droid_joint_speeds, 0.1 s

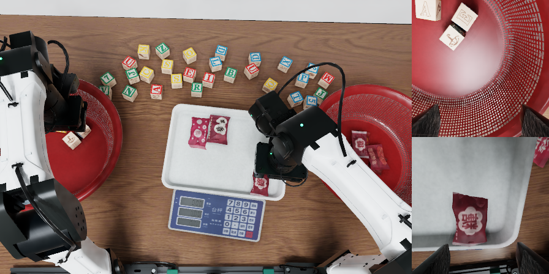R joints 32 90 76 -77 -1 38, 226 -109 159, -2 0 -100, -12 -99 1, 52. L joints 16 104 98 -84 0 16, 320 343 185, -1 0 -100, 0 -100 0, 62. Camera 27 70 913, 35 -4 -94, -1 -100 4

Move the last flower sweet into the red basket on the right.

[0.03, 0.00, 0.00, 0.00, 0.01, 0.04, 0.48, 0.00, 0.00, 0.00, 0.00, 0.00, 0.00, 0.38]
